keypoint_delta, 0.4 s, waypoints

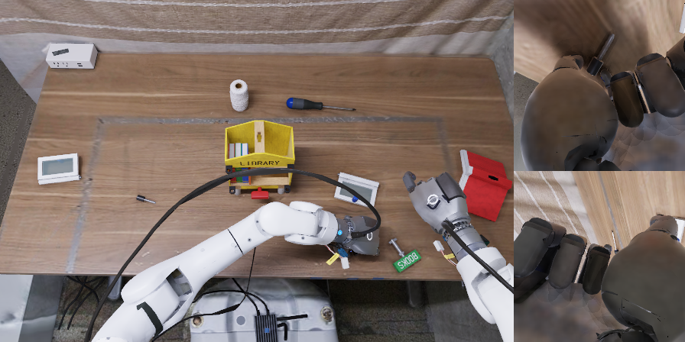R 370 826 331, 31 83 47, 26 41 -88, 68, tips -42 -127 236, -42 -204 237, -14 -149 134, 6 -152 126, 27 -156 120. L 255 1026 251, -2 99 12, 97 -1 25, 32, tips -42 146 232, -42 185 232, -9 137 133, 10 139 129, 36 142 125. Camera 1037, 0 90 43, 100 0 0

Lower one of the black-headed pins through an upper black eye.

R500500500499498504501502496t500500500i500501500 L500501500469501492530500508t505509496i505489495m500500500l500500500
